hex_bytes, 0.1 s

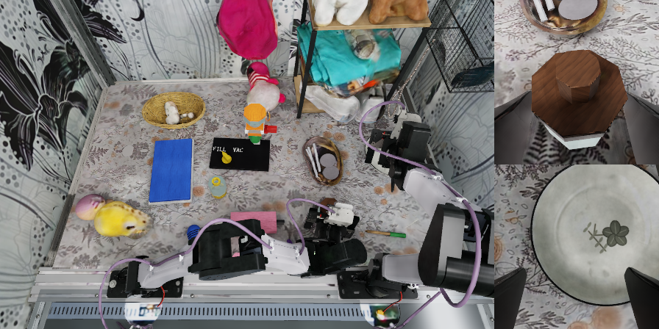R 397 768 473, 21 62 76, 97 -5 -23, 90. L 212 825 320, 21 15 97, 98 0 -21, 80. Camera 852, -3 86 50, 100 3 0

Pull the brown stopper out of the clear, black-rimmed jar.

800800800800800800000800800800800800800297
